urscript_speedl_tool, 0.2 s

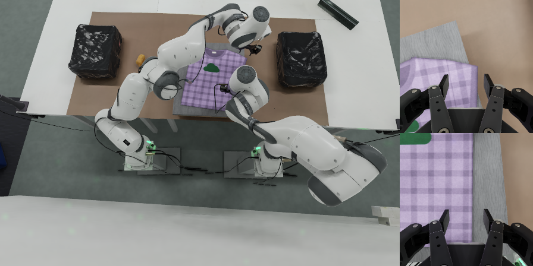R 170 946 477, 1 96 29, 99 3 -15, 58. L 261 943 729, 6 97 23, 94 2 -33, 58. Camera 1101, 0 97 25, 100 0 0

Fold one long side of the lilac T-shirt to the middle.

speedl(in_tool([0.003, 0.000, 0.000, 0.00, 0.00, 0.00]), a=5) # right
rq_move(88) # right
speedl(in_tool([0.000, 0.002, 0.002, 0.00, 0.00, 0.00]), a=5) # left
rq_move(89) # left
